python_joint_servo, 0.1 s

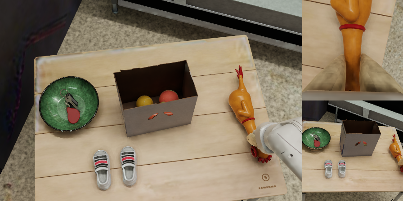R joints -51 62 67 78 -60 59 -167, 509 -363 30, 30 4 -95, 13 -99 0, 32. Camera 199 44 1253, 38 -7 -92, -18 -98 0
arm.servo_j([-0.899, 1.075, 1.174, 1.359, -1.056, 1.037, -2.915])
arm.gripper.move(0.032)

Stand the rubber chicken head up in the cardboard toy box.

arm.servo_j([-0.902, 1.069, 1.178, 1.361, -1.053, 1.036, -2.916])
arm.gripper.move(0.000)
